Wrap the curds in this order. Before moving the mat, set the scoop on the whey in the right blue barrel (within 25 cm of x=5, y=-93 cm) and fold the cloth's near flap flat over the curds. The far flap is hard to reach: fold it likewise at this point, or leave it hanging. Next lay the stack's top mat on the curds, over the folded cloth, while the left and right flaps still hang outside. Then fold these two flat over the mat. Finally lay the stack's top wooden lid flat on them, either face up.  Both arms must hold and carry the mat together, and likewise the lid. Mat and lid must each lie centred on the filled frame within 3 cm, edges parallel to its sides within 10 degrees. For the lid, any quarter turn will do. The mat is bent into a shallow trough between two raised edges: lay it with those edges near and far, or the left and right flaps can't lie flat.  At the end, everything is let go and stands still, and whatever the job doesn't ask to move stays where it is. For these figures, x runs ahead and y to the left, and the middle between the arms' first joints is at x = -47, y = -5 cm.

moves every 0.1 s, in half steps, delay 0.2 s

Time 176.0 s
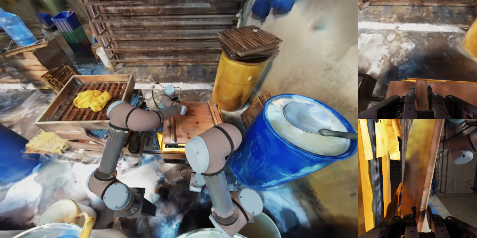C552 R536731374519489598498401489022 L478734492498586551600501503025

R502534494498504498490 L514532507500504500490
R502528494 L511526507
R502526494498504500490 L511524507
R504526494 L510522505
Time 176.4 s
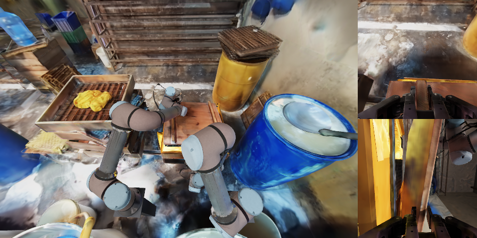C552 R536735374521489597498401490022 L480738493499586551600500502025

R504524496 L508520505500502500490
R504524496498504498490 L508520505
R504522496 L506518506
R504522496 L506518504
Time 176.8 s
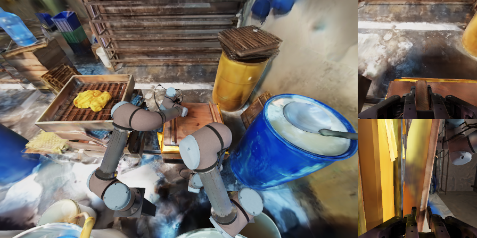C552 R536737374522489597498401490021 L482741493499586551600501501024

R504522496 L504518504
R504520496 L504516504500502498490
R502518496 L502514502
R502518496 L502514502
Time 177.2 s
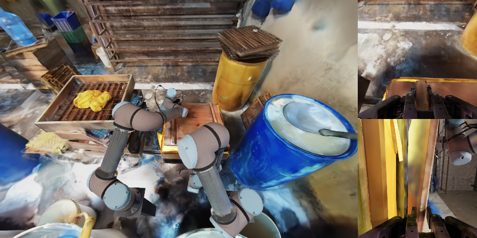C552 R536739374523489597498401490021 L482742494499586551600501500024

R502516496 L500512502
R502516496 L498512502
R502514496 L498512502
R504512496 L498512502
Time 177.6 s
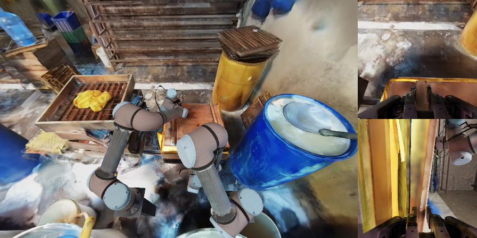C552 R536740374523489597497401490021 L483743494500586551600500499024

R504512496 L498512500
R504514496 L498512502
R504514496 L496512502
R502514498 L496510502
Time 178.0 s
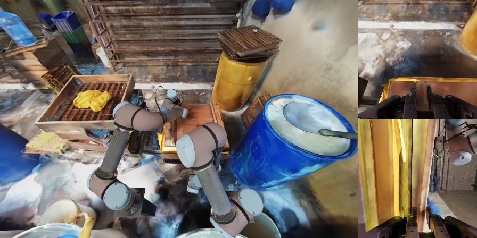C552 R536741374523489597497401490020 L483744494500586551600500499024

R504514498 L496510502
R504514498 L496510502
R504514496 L496510500
R504514496 L496512500
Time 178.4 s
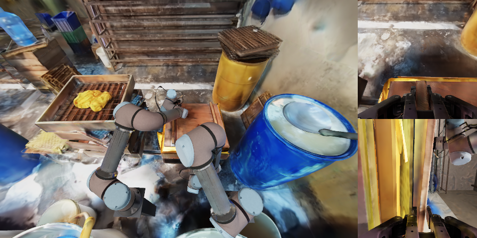C552 R536742374523489597497401490020 L483745494500586551600500499023

R504512496 L496510500
R504512496 L496510500
R504510498 L496508502
R504508498 L496506502
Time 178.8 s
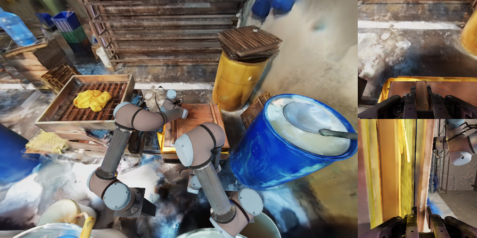C552 R536743374523489597497401490020 L483746494501586551600500499023

R504508498 L496506502
R502506498 L496504502
R502504498 L496500502
R502504498 L496498502
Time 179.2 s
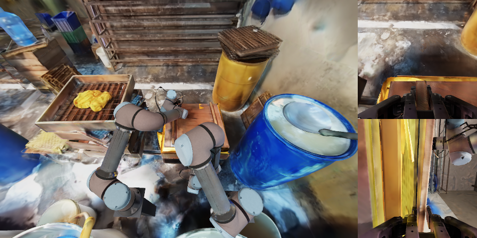C552 R536744374523490597497401490020 L483747494501586550600500499023

R502502498 L496496502
R502502498 L496496502
L496496502
L496496502
L496496502
L496496502
L496496502
L496496502
R502502498498500500514 L496496502
R502502498498500500512 L496496502
R502502498498500500512 L496496502
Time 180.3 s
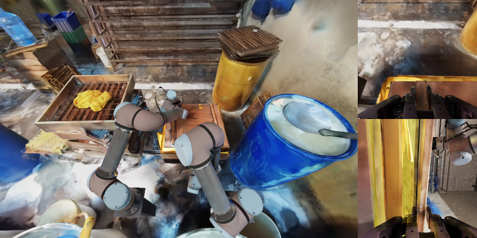C552 R536744374523490597497401490020 L483747493501586550600500499023

R502500498500500500512 L496496502
R502498500500500500508 L496496502
L496498502
L496498502
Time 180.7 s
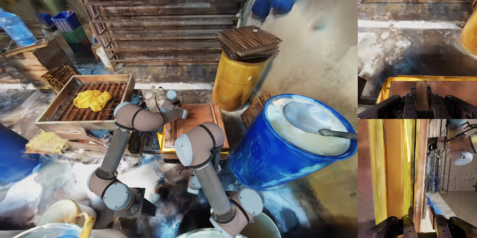C552 R536744373523491597497400491032 L483747494501586550600500499023

L496498502
L496498502
L496498502
L496498502
L496498502
R499500490 L496498502
R499502482500496500500 L498498502
R498502476 L498498502
R496504472500494500500
R496506470498492500500
R496506472498492500500
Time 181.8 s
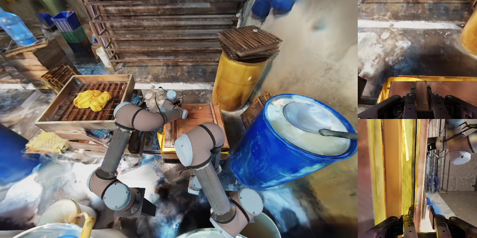C552 R536744372522490597497400490032 L483747494501586550600500499023

R496506474500494500500
R496506476
R497506478500494500500
R497506480
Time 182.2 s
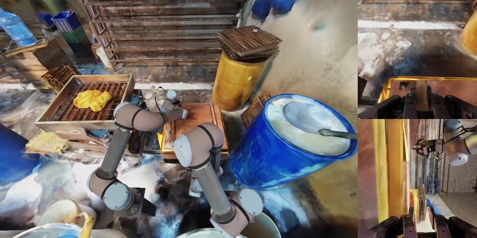C552 R536744369520490597498400490032 L483747494500586551600500499023

R497506482
R497506484
R497506486
R497504486498496500500
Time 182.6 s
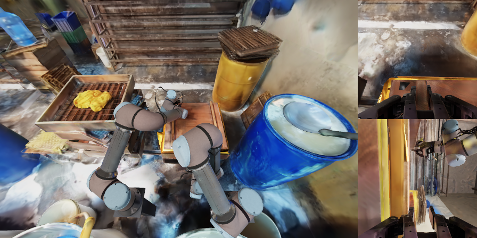C552 R536744367518490598498401490032 L483747494500586551600500499023

R497504488
R497504488
R497504488
R497504490
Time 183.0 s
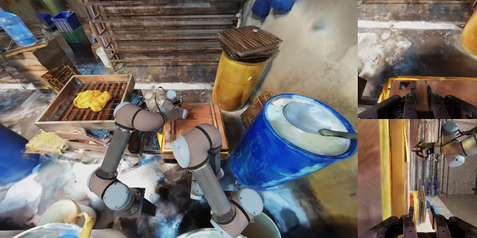C552 R536744365518490598498400490032 L483747494500586551600500499023

R497504490500496500500
R497506490
R497506490
R497506490
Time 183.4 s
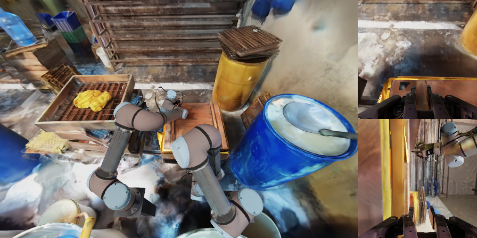C552 R536744364517490598498400490032 L483747494500586551600500499023

R497506490
R497506490
R497504490498498498500
R499504492
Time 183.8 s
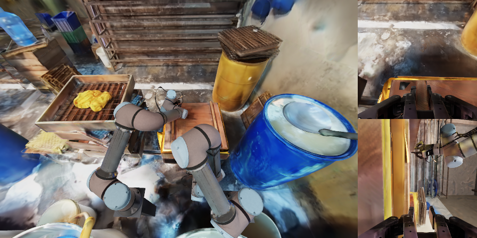C552 R536744363516490598498401490032 L483747494500586551600500499023

R500504494
R498504496
R498504498
R498504498
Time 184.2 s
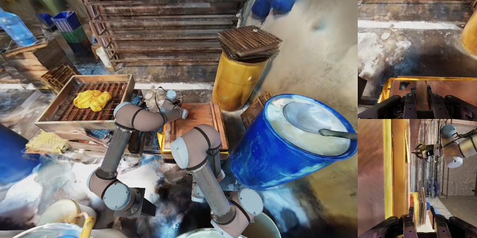C552 R536744362516490598498400490032 L483747494500586551600500499023

R498504498
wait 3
L500500498500500502527
L500500498500500502527
L500500498500500502527
L500500500500500500527
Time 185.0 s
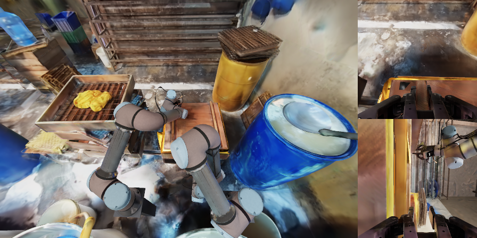C552 R535745362515491598498400491032 L483747494500586551600500499023

L502500498500500500520
L502500498500500500506
hold
hold
